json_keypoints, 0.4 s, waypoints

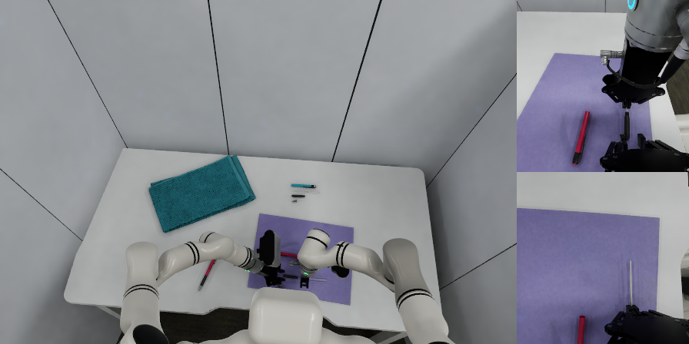R 292 -73 31, 0 -1 -100, -100 4 0, 2. L 293 -2 47, 1 -56 -83, -100 -5 1, 22. Camera -44 44 1316, 48 3 -87, 5 -100 -1
{"right": {"points": [291.9, -72.0, 151.3, 303.5, -73.4, 31.3, 281.1, -72.4, 31.3]}, "left": {"points": [291.2, 65.8, 145.9, 272.0, -2.8, 47.1, 314.1, -0.8, 46.5]}}

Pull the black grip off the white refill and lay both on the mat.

{"right": {"points": [290.0, -69.5, 148.1, 300.2, -70.9, 28.2, 280.2, -69.9, 28.1]}, "left": {"points": [295.8, 69.9, 141.7, 272.3, -1.0, 45.4, 314.8, -1.9, 45.1]}}
